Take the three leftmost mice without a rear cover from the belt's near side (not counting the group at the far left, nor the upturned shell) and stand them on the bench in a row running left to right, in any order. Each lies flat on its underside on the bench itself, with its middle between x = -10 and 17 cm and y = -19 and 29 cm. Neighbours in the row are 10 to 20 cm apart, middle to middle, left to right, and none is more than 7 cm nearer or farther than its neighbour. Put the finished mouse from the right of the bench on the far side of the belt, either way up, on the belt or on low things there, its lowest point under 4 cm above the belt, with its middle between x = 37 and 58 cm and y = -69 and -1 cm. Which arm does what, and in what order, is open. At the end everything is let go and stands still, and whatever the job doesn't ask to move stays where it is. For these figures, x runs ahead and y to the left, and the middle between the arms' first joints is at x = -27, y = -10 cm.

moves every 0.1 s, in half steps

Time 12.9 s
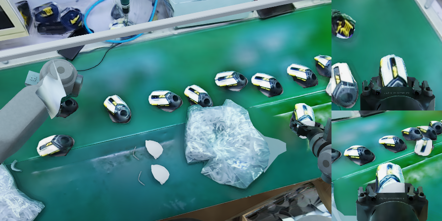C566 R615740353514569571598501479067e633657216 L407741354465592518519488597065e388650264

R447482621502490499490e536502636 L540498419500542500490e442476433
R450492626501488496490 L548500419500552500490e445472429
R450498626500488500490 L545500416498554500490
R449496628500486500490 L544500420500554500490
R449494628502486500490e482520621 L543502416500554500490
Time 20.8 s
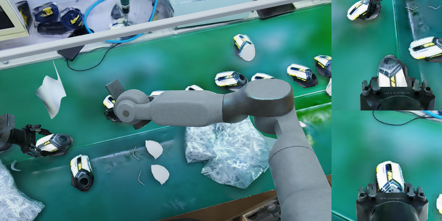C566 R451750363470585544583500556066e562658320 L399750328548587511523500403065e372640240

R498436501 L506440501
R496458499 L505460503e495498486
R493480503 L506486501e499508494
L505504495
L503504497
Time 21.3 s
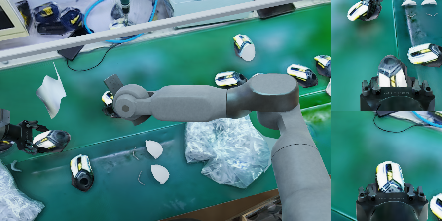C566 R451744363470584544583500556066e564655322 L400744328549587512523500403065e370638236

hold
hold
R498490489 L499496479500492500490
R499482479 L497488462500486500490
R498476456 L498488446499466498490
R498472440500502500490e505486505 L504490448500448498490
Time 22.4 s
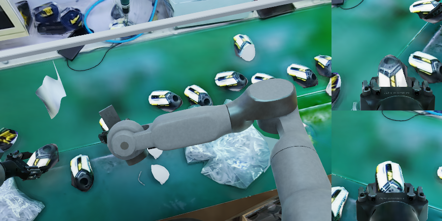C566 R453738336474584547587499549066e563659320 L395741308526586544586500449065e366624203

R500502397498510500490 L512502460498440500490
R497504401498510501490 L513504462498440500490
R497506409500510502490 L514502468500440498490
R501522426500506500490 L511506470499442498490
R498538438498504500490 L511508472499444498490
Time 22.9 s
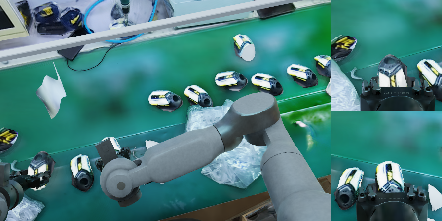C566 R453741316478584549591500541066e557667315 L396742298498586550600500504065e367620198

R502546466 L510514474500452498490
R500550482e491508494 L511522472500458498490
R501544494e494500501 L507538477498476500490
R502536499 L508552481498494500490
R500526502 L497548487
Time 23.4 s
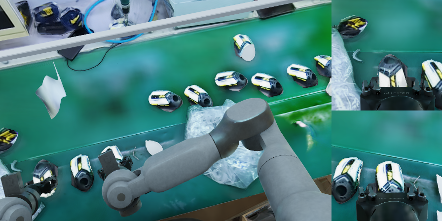C566 R453751312479584549591500541066e555670313 L398750293487586549596499528065e366625202

R500524500 L492538492e501524502
R500514498500500500525 L496520499500500500526e502518499
R500506498500500500525 L498510500500500500526
R499502498500500500522 L496502501500500500522
R499502498500500500507 L498502500500500500507
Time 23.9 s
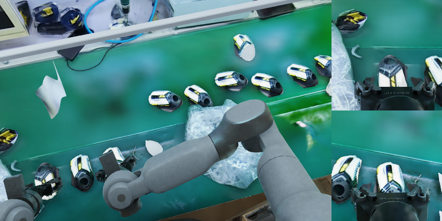C566 R453753312479584549591499541089e555670313 L398754293487586549596499527089e366628202

hold
L496502499
hold
hold
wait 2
R500486500500500500513 L500482500500500500513
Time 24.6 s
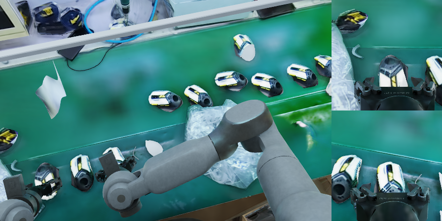C566 R453753312479584549591499541091e555670313 L397754292486587548596500528090e367627202

R500470500500500500513 L500464500500500500513
R506438499500500502509 L507430489500500500510
R513414499 L514408475
R529412492 L526412451
R541418485 L533428430
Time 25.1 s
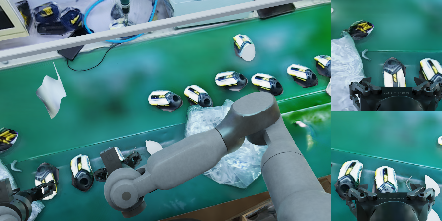C566 R457740311479584549592499540101e557666316 L397738287485586548596501528101e368615194

R539444484e505412548 L532454436
R528458494e499424537 L526472451
R517482496 L518488476
R506492499 L511498490
L506500499
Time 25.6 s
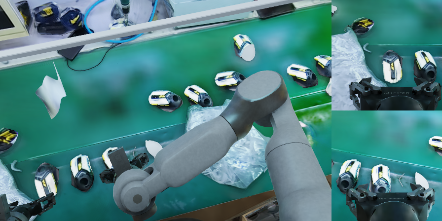C566 R463732308478584549591500540101e558653323 L401732276486587548596500528101e371604188

L504498499
hold
hold
hold
hold
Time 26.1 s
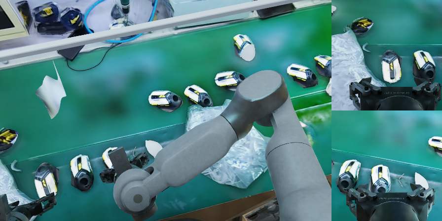C566 R463731308478584549591500540101e558653323 L402731276486587548596500528101e371604188

hold
hold
hold
hold
hold
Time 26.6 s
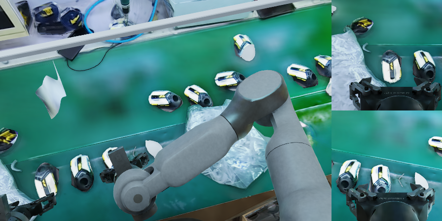C566 R463731308478584549591500540101e558653323 L402731276486587548596500528101e371604188

hold
hold
hold
hold
hold
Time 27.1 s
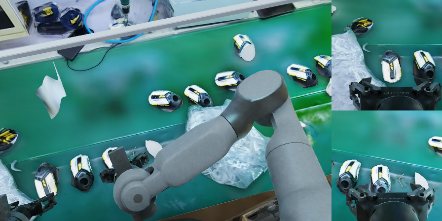C566 R463731308478584549591500540101e558653323 L402731276486587548596500528101e371604188

done
